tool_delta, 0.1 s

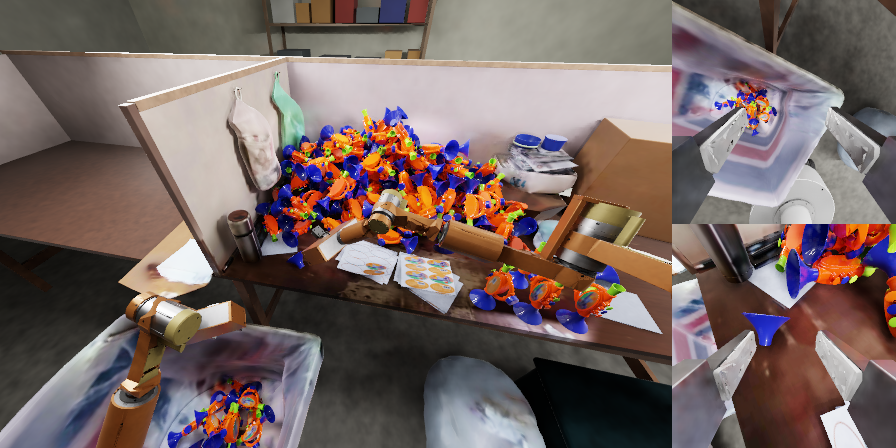R -67 512 476, -56 72 42, 65 6 76, 43. L -289 606 268, 4 96 29, 96 -12 25, 59. Base. Camera 600, 0 66 76, 100 0 0

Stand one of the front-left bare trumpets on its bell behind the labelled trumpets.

R501502500500501499499 L500500500500500500499
